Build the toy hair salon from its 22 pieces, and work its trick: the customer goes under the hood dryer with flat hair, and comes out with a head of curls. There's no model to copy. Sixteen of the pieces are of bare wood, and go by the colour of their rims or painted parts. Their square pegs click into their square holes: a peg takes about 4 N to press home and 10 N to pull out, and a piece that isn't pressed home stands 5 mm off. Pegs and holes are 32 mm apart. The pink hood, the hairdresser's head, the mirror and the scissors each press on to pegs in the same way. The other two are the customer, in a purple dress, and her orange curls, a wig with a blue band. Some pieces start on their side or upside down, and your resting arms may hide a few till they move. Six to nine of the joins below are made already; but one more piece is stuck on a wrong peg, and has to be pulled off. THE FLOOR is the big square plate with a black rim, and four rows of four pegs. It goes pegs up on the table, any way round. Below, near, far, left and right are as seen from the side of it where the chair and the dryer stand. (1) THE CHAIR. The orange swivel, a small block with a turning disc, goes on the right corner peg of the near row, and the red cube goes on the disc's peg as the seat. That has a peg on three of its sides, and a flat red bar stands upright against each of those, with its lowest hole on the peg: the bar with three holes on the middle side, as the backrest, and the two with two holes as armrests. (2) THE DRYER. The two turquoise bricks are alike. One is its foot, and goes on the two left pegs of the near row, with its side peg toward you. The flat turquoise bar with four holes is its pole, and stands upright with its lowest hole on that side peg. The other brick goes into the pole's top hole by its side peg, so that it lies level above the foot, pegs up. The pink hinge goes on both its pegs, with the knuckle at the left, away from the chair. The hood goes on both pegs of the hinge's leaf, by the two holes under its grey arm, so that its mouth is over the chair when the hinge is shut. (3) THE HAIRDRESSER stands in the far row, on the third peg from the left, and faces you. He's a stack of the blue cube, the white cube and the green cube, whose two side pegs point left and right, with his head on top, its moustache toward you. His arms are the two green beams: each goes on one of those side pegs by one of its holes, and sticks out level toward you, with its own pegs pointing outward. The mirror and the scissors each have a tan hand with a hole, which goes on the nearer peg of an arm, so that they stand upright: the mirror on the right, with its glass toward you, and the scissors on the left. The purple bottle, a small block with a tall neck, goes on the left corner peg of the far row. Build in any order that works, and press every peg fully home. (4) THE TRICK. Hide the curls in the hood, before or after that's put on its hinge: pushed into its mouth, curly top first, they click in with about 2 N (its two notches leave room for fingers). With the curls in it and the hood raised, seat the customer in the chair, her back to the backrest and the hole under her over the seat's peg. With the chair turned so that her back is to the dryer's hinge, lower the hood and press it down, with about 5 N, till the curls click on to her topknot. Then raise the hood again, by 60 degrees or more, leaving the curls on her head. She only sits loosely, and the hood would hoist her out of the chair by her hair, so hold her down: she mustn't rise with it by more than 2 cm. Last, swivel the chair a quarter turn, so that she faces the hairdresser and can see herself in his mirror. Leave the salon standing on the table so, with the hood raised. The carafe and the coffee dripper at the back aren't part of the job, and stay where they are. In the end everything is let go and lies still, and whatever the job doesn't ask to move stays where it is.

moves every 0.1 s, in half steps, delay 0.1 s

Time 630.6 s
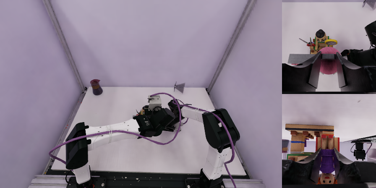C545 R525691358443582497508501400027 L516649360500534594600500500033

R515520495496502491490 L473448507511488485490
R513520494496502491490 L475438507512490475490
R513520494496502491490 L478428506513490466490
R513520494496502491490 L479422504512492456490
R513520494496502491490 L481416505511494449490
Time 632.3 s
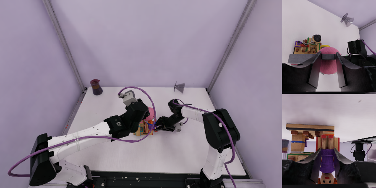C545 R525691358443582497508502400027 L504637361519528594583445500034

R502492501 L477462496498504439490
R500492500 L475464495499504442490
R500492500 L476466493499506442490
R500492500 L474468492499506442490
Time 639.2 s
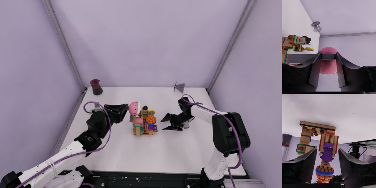C545 R538685359445583508512517402052 L481635361533507594514401503034

R529492478564464456500
R519498479563462451500
R509500484561460443505
R505500491558460439505
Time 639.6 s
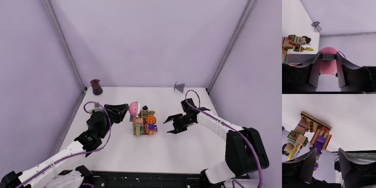C545 R541680353456587525531540414052 L481635361533507594514401503034

R503498499557462436505
R500498504558464434500
R495498509558464434500
R489492515561466434500
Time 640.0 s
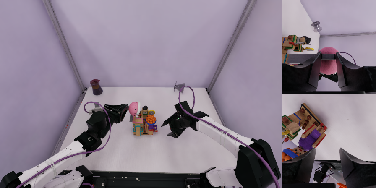C545 R538678348471587539559548435057 L481635361533507594514401503034

R484488521565468436500
R480486523568472438500
R475486523571474444500
R472484525574476448500
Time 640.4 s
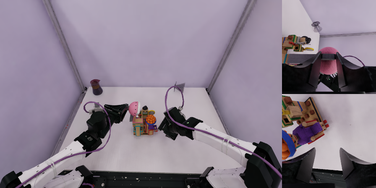C545 R533677345483581556582543463057 L481635361533507594514401503034

R467486525574480452500
R463484525574482455500
R462490522571488460500
R463500520569492461500
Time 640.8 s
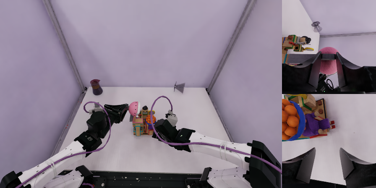C545 R526678343486566574594532489057 L481635361533507594514401503034

R468510519562496464500
R470512515560498468500
R470508513554498474500
R465504508550498478500
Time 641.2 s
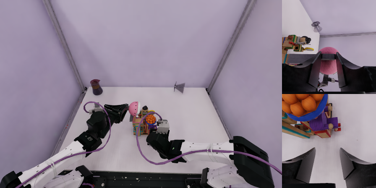C545 R521683341488550586599516505057 L481635361533507594514401503034

R471510511540498479500
R478520515533498479500
R496518528523504483500
R508512535519510488500
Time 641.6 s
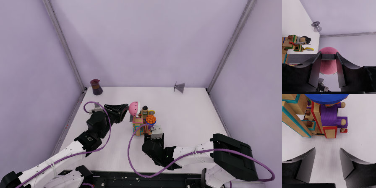C545 R516688341487539591599504513057 L481635361533507594514401503034

R510498531515510495500
R509492524514510496500
R511494518512510495500
R511498513510510494500
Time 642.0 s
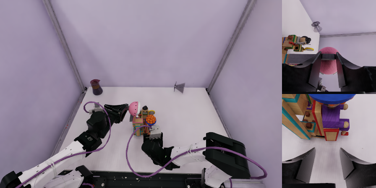C545 R515689343487537592599502513057 L481635361533507594514401503034

R512500511510510494500
R512500511508510493500
R512500511508510493500
R512502511508510493500
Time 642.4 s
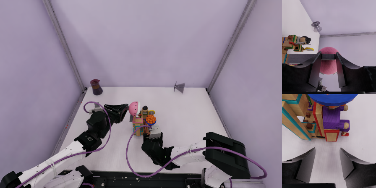C545 R515689343487536592599502513057 L481635361533507594514401503034

R512502511508510493500
R512502511508510493500
R512502511508510493500
R512500511508510493500
R510500510507508495500
R507494508507506500500
R503490506506506501500
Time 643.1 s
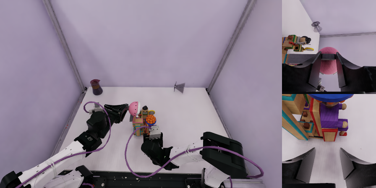C545 R516690344490535593599499512057 L481635361533507594514401503034

R504494505504506500500
R504496505503504499500
R504496505
R504496505
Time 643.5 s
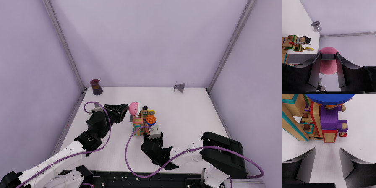C545 R516689344490534593599500511057 L481635361533507594514401503034

R504496505
R503496502
R503496502
R503496502
R503496502
R503496502
R503496502
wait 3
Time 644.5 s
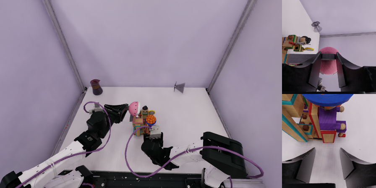C545 R517689345491534594600499510057 L481635361533507594514401503034

hold
hold
R494498506502498501500
R491496511
R490496517502498504500
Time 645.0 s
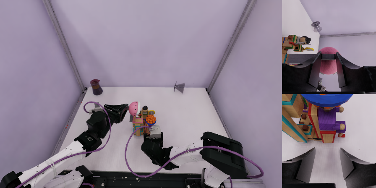C545 R517689345491533594600499510057 L481635361533507594514401503034

R490500522
R486502524
R484506523
R479504516500494504500
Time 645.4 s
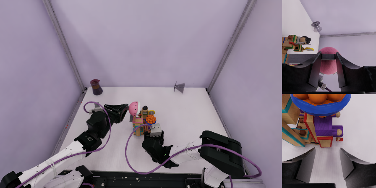C545 R518689348494532595600498507057 L481635361533507594514401503034

R478502515500494504500
R477502517500494504500
R478502518499494506500
R481502517499496506500
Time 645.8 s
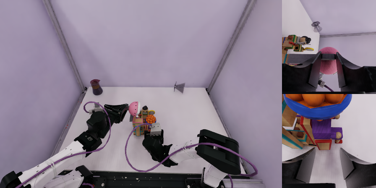C545 R519690350495532595600497507057 L481635361533507594514401503034

R480504514499496506500
R478502510499494506500
R477502508499494506500
R476498505499494506500
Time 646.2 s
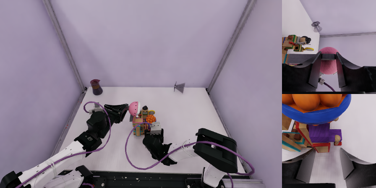C545 R519690352496532595600497506057 L481635361533507594514401503034

R477498503499494506500
R477498503499494506500
R478500501499494506500
R478500501499494506500
R478500501497494505500
R480500502498494503500
R480500502498494503500
R480500502498494503500
R480500502498494503500
R480502502497494505500
R480502502497494505500
R480502502497494505500
R480500502497494505500
R480502502497494505500
R483502502498494503500
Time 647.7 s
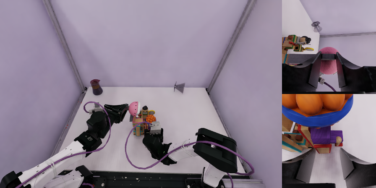C545 R518690352495532595600498506057 L481635361533507594514401503034

R487504499
R488502500
R488502500
R488502500
R488502500
R488502500
R488502500
R488502500
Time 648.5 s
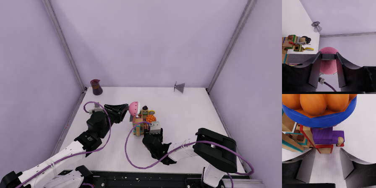C545 R518690352494532594600498507057 L481635361533507594514401503034

R490500501
R495496501
R496496500
R497496501
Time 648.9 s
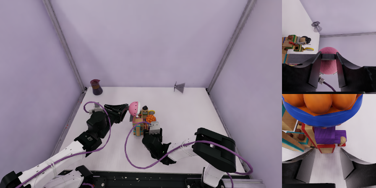C545 R517691352492533594600498509057 L481635361533507594514401503034

R497496501
R497496501501500503460
R497496501501500503460
R497496501501500503460
R497496501502500501470
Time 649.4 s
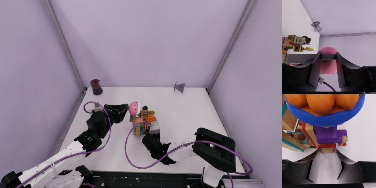C545 R517691352492533594600499509031 L481635361533507594514401503034

R497496501502500501470
R497496501502500501470
R497496501
R497496501
R497496501
R497496501
R499496502
R499496502
R499496502
R499496502
